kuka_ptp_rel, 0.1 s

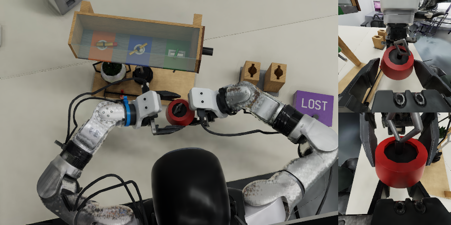R joints -59 -65 55 -10 54 19 46, 252 -32 93, 1 81 -59, 100 -3 -2, 26. L joints -51 52 -38 -9 -48 21 -47, 255 -21 133, 0 -94 -33, -100 0 1, 69. Camera -5 42 1085, 27 -4 -96, -16 -99 0

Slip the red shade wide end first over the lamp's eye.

R: GRIP(0.0)
L: PTP_REL {A1 0.25, A2 0.03, A3 -0.01, A4 -0.20, A5 0.11, A6 -0.11, A7 0.11}
L: GRIP(79.8)
